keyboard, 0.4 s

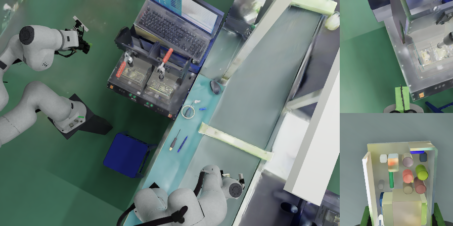R 308 1442 -195, 0 100 0, 16 0 -99, 61. L -411 1055 523, 34 88 33, 71 -1 -70, 0. Camera 1441, 0 99 16, 100 0 0

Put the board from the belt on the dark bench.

R> d2 r44 s2 x40 L> a3 f4 w1 i1 e4 l2
